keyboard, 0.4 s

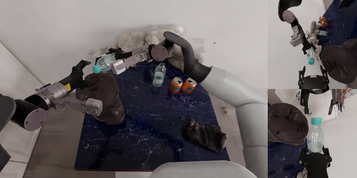R -101 485 457, -81 51 29, -31 -79 53, 62. L -181 437 346, 38 41 83, -9 91 -41, 70. Camera 823, 0 85 53, 100 0 0

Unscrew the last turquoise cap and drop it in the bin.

R> f1 x41 L> d34 w14
